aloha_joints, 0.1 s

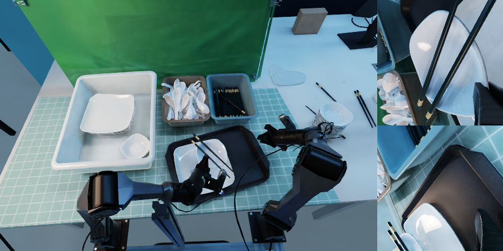R joints -34 97 -50 55 58 -34, 325 -333 102, 42 54 -73, -40 -61 -68, 16. L joints -80 104 -59 70 41 -16, 205 -76 106, 66 -30 -69, -61 31 -73, 2. Camera -133 -17 926, 55 0 -83, -4 -100 -3
[-1.392, 1.813, -1.029, 1.215, 0.715, -0.271, 0.02, -0.588, 1.702, -0.879, 0.955, 1.016, -0.598, 0.16]

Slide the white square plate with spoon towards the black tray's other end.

[-1.395, 1.601, -0.728, 1.327, 0.674, -0.381, 0.00, -0.537, 1.664, -0.737, 1.031, 1.013, -0.887, 0.15]
